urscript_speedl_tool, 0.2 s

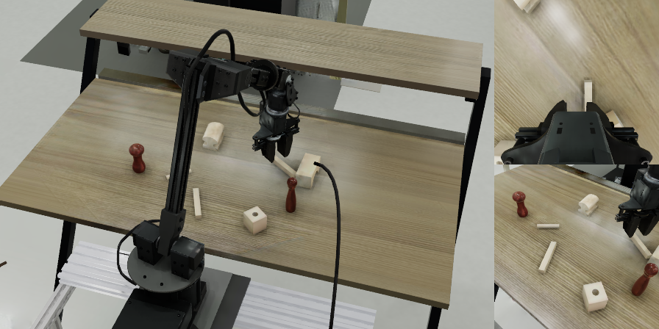R 52 794 955, -1 100 -1, 82 2 58, 22. Camera 839, 0 65 76, 100 0 0

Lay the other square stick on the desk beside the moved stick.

speedl(in_tool([0.003, 0.046, 0.027, 0.00, 0.00, -0.12]), a=5)
rq_move(140)
